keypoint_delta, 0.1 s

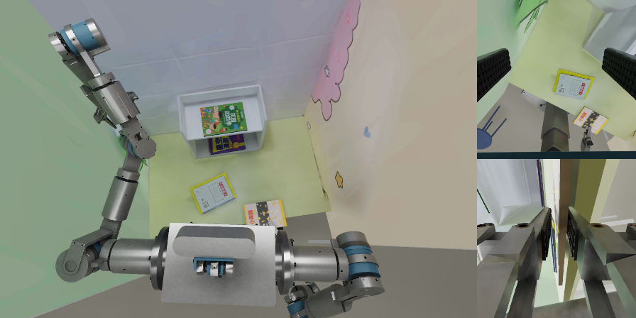R 157 1325 76, -54 16 83, 2 98 -18, 15. L -422 792 422, -2 100 0, 77 2 64, 91. Camera 1349, -1 95 32, 100 1 0

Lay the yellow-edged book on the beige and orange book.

R500498501500514496499485502 L500500500500500500500500500
